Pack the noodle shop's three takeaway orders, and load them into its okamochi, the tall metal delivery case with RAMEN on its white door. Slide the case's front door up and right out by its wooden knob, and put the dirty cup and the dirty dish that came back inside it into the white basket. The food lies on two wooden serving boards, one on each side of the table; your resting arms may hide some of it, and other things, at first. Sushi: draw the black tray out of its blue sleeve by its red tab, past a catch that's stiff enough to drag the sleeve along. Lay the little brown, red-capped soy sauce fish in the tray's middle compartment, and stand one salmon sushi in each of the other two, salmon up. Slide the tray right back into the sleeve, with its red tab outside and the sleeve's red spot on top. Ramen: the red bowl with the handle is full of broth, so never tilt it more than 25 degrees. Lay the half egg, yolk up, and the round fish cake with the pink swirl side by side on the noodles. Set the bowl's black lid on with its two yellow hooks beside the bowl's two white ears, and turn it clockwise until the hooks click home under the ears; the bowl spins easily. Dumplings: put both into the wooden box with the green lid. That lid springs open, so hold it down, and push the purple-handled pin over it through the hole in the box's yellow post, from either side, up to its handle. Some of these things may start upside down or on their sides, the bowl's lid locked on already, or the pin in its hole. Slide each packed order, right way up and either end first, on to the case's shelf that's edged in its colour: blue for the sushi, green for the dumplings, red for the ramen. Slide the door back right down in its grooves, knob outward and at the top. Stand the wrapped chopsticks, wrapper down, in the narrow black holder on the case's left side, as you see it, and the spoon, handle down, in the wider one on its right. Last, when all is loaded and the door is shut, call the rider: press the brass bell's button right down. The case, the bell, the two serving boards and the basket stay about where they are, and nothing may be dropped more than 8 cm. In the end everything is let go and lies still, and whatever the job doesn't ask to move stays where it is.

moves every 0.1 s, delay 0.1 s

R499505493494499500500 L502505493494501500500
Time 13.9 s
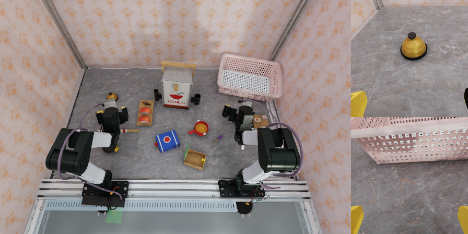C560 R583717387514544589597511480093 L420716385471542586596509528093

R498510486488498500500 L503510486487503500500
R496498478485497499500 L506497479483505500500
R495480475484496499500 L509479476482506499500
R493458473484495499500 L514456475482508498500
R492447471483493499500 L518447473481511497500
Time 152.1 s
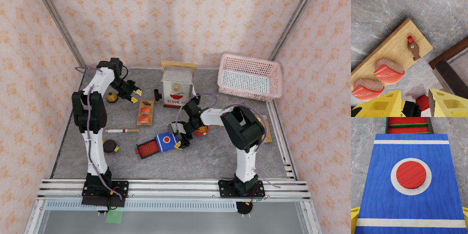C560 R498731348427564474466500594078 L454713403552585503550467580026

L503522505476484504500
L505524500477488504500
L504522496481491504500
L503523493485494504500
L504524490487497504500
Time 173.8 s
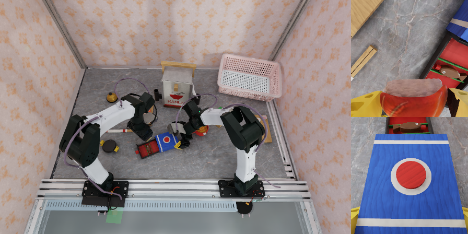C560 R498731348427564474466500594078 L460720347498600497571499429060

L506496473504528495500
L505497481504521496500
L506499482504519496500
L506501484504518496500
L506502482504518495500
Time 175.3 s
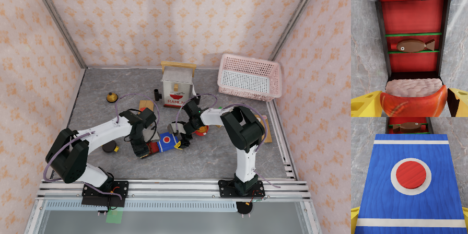C560 R498731348427564474466500594078 L461723334499600499540499408060

L505503500503502496500
L505503500502502497500
L504503499502502497500
L504501500502502497500
L503500500502501497500
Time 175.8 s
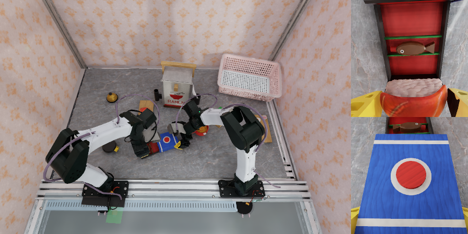C560 R498731348427564474466500594078 L461724334500600499539499408060

L503498501502501497500
L503498500
L502499500
hold
hold
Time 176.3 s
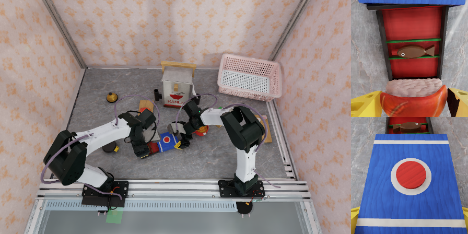C560 R498731348427564474466500594078 L462723334503600502538501408060

hold
hold
L500506501499499502500
L499511502499498504500
L499516502499498505500
L499520502498498506500
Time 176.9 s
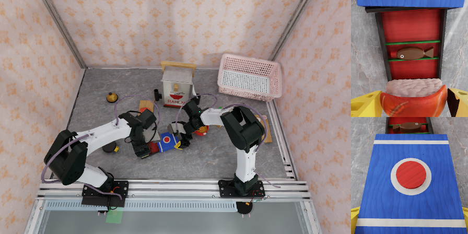C560 R498731348427564474466500594078 L463724334502600501537500407060

L497519501498498506500
L497516502499498505500
L496514501499497504500
L496513500499497504500
L495514499499498505500
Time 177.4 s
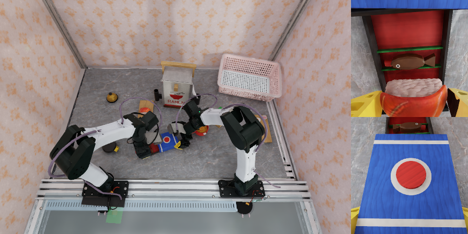C560 R498731348427564474466500594078 L463729334501600499537498407060

L494514499499498505500
L494511500499498505500
L495508501500497504500
L495506501500498504500
L495506501500498504500
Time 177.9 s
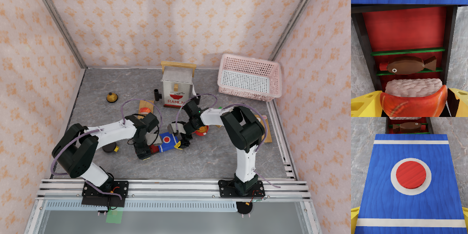C560 R498731348427564474466500594078 L463731334500600498537498407060

L495506500500498504500
L495505500500498504500
L495505500499498504500
L496503500500498503500
L497501500
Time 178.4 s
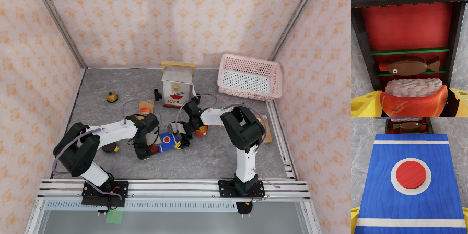C560 R498731348427564474466500594078 L462733334497600497538499408060

hold
hold
hold
hold
L500499499499500500519
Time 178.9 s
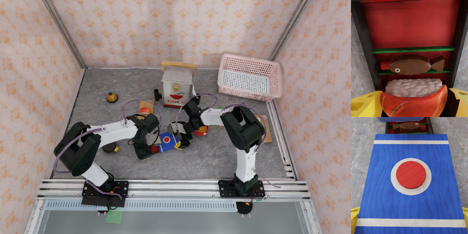C560 R498731348427564474466500594078 L461733334496600498539500408060

L500500499499500500519
L500499499499500500512
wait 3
L497493496498500501500
L494486492497500503500
L495474493497500503500
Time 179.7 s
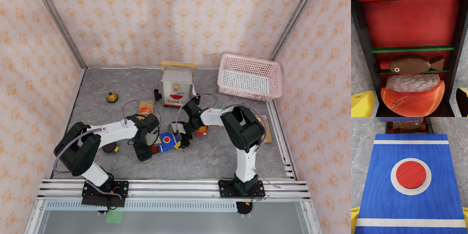C560 R498731348427564474466500594078 L461733333495600496539499408078

L498462496
L502454506502497498500
L502452512504493497500
L501465523505486496500
L500477531506480496500
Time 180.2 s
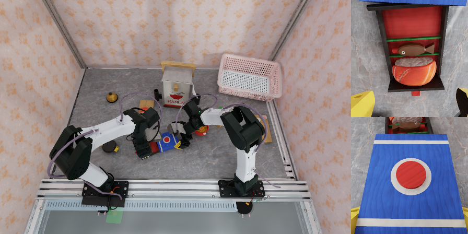C560 R498731348427564474466500594078 L463719336497600499543500410078

L497486537506475496500
L497491539506473496500
L498494542506473495500
L500494545508472495500
L502494549510472494500
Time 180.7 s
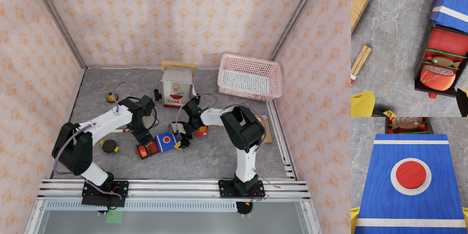C560 R498731348427564474466500594078 L460717348500600503569502428078

L504493552511472494500
L502493553512472494500
L501493554512472494500
L500492554512472494500
L500492555512471494500
